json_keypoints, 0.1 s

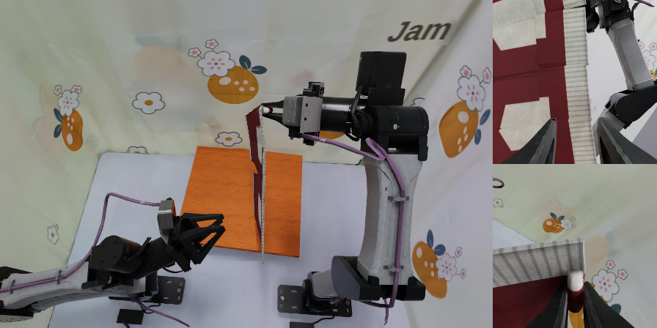R 245 -57 515, 22 95 -23, 68 2 74, 11. L 80 25 360, 39 -86 34, -82 -15 55, 33. Camera -116 -30 916, 52 1 -85, 7 -100 2
{"right": {"points": [218.8, -170.9, 541.7, 234.1, -57.3, 503.1, 255.3, -56.6, 526.1]}, "left": {"points": [33.3, 128.1, 319.7, 58.4, 21.3, 374.9, 101.6, 29.4, 345.9]}}

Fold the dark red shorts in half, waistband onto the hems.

{"right": {"points": [229.3, -173.6, 539.0, 251.3, -60.6, 503.5, 264.9, -60.5, 518.1]}, "left": {"points": [34.3, 131.2, 323.0, 62.4, 24.7, 377.9, 105.6, 33.9, 346.9]}}
